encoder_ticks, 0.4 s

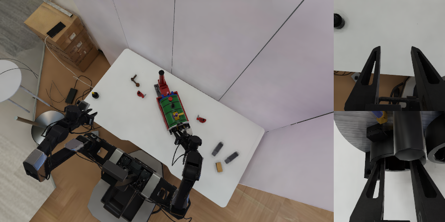R joints 16 132 -35 -57 44 3, 364 -106 83, 36 82 -45, 69 -56 -46, 27. L joints 6 56 -44 36 -1 1, 182 342 268, 67 5 -74, 6 -100 -1, 34. Camera 165 -159 1323, 22 14 -97, 53 -85 0
2231,3548,1648,1399,2549,2082,27,2113,2682,1551,2452,2031,2060,34

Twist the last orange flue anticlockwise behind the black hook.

2252,3531,1666,1372,2492,2032,42,2113,2682,1551,2452,2031,2060,36
